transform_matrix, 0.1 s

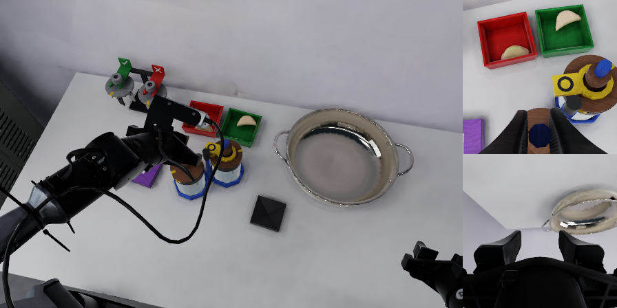R 212 -331 212, 67 -11 -73, 16 99 -1, 54. L 339 160 224, 65 -14 -75, -24 -97 -2, 13. Camera 22 -10 796, 47 10 -88, 20 -98 0
right matrix: -0.724 0.159 0.671 0.212 0.112 0.987 -0.112 -0.331 -0.680 -0.006 -0.733 0.212; gripper: 0.054
left matrix: 0.726 -0.238 0.645 0.339 -0.191 -0.971 -0.143 0.160 0.661 -0.019 -0.751 0.224; gripper: 0.013

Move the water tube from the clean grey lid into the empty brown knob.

right matrix: -0.724 0.157 0.671 0.212 0.112 0.988 -0.110 -0.331 -0.680 -0.005 -0.733 0.212
left matrix: 0.726 -0.238 0.645 0.340 -0.191 -0.971 -0.144 0.159 0.661 -0.019 -0.750 0.217; gripper: 0.009
